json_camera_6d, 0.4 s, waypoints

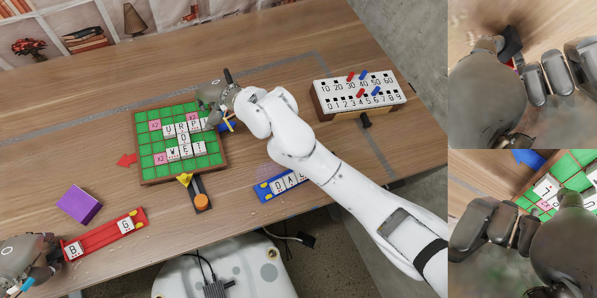R -44 -86 812, -1 42 91, 25 88 -40, 40, tips -65 -138 232, -61 -188 232, -30 -138 133, -6 -138 135, 8 -150 123. L -395 255 722, 0 44 90, -48 -79 39, 15, tips -60 153 217, -62 179 220, -35 150 122, -17 156 123, 5 158 114. Camera 783, 0 -44 -90
{"right": {"position": [-0.044, -0.086, 0.812], "rotation": [0.969, -0.217, 0.114, 0.245, 0.883, -0.401], "gripper": 0.040, "thumb": [-0.065, -0.138, 0.232], "index": [-0.061, -0.188, 0.232], "middle": [-0.030, -0.138, 0.133], "ring": [-0.006, -0.138, 0.135], "little": [0.008, -0.150, 0.123]}, "left": {"position": [-0.395, 0.255, 0.722], "rotation": [-0.878, 0.429, -0.211, -0.478, -0.788, 0.388], "gripper": 0.015, "thumb": [-0.060, 0.153, 0.217], "index": [-0.062, 0.179, 0.220], "middle": [-0.035, 0.150, 0.122], "ring": [-0.017, 0.156, 0.123], "little": [0.005, 0.158, 0.114]}}

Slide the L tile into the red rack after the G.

{"right": {"position": [-0.044, -0.084, 0.825], "rotation": [0.970, -0.217, 0.111, 0.244, 0.873, -0.423], "gripper": 0.042, "thumb": [-0.065, -0.139, 0.231], "index": [-0.061, -0.187, 0.232], "middle": [-0.030, -0.138, 0.133], "ring": [-0.006, -0.138, 0.135], "little": [0.008, -0.150, 0.123]}, "left": {"position": [-0.395, 0.255, 0.722], "rotation": [-0.878, 0.430, -0.212, -0.480, -0.788, 0.387], "gripper": 0.010, "thumb": [-0.060, 0.153, 0.217], "index": [-0.062, 0.179, 0.220], "middle": [-0.035, 0.150, 0.122], "ring": [-0.017, 0.156, 0.123], "little": [0.005, 0.158, 0.114]}}
